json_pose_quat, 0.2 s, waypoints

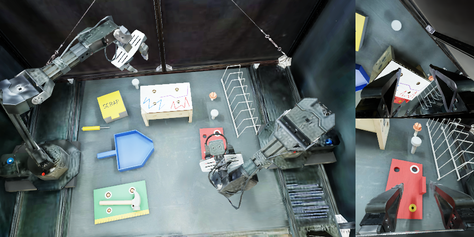R 0 -194 81, 83 -12 -54, 4 -96 26, 50. L 317 86 220, 16 -22 -96, 71 -65 27, 54. Camera -287 -20 983, 42 -2 -91, -9 -100 -2
{"right": {"position": [0.000, -0.194, 0.081], "rotation": [0.108, 0.875, 0.078, 0.466], "gripper": 0.050}, "left": {"position": [0.317, 0.086, 0.220], "rotation": [0.134, 0.907, 0.398, 0.031], "gripper": 0.054}}

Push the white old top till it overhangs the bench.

{"right": {"position": [0.006, -0.166, 0.088], "rotation": [0.165, 0.843, 0.139, 0.493]}, "left": {"position": [0.308, 0.065, 0.233], "rotation": [0.129, 0.941, 0.308, 0.060], "gripper": 0.055}}
